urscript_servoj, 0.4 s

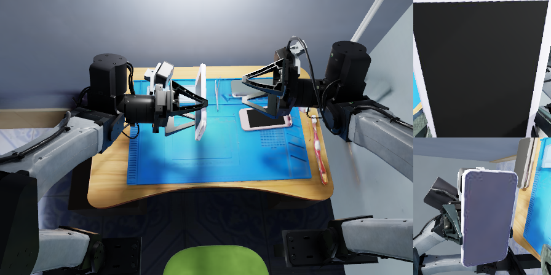R joints 6 83 41 17 -73 58, 303 -77 199, 16 98 -13, 10 -14 -98, 97. L joints -15 86 40 12 71 -57, 270 30 172, 1 -98 -18, -2 -18 98, 78. Camera -10 40 723, 37 -5 -93, -4 -100 3
servoj([0.1049, 1.4573, 0.7094, 0.2914, -1.2778, 1.0111]) # right
rq_move(2) # right
servoj([-0.2678, 1.5058, 0.7057, 0.2153, 1.2361, -0.9898]) # left
rq_move(52) # left

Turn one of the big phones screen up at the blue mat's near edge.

servoj([0.0202, 1.4012, 1.0381, -0.8389, -0.9523, 0.2400]) # right
rq_move(1) # right
servoj([-0.2364, 1.4527, 0.8797, -0.6746, 0.9259, -0.4071]) # left
rq_move(159) # left
